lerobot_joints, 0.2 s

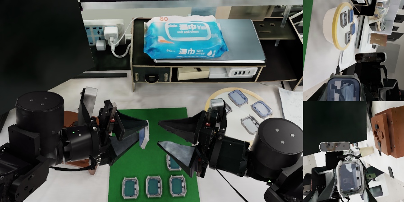R joints 30 86 32 48 -34 97, 302 -15 186, 43 90 -11, -23 -1 -97, 48. L joints -27 83 46 10 37 -72, 318 30 176, 35 -87 -35, 15 -32 93, 36. Camera 72 19 604, 59 -3 -80, -5 -100 0
{"right_j1.pos": 29.7, "right_j2.pos": 86.2, "right_j3.pos": 31.6, "right_j4.pos": 48.1, "right_j5.pos": -34.1, "right_j6.pos": 97.4, "right_grip.pos": 55, "left_j1.pos": -26.7, "left_j2.pos": 82.8, "left_j3.pos": 46.4, "left_j4.pos": 10.0, "left_j5.pos": 37.4, "left_j6.pos": -71.9, "left_grip.pos": 42}

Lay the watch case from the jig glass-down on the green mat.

{"right_j1.pos": 29.7, "right_j2.pos": 86.2, "right_j3.pos": 31.6, "right_j4.pos": 48.1, "right_j5.pos": -34.1, "right_j6.pos": 97.4, "right_grip.pos": 55, "left_j1.pos": -27.5, "left_j2.pos": 83.9, "left_j3.pos": 42.5, "left_j4.pos": 22.5, "left_j5.pos": 38.6, "left_j6.pos": -80.4, "left_grip.pos": 29}
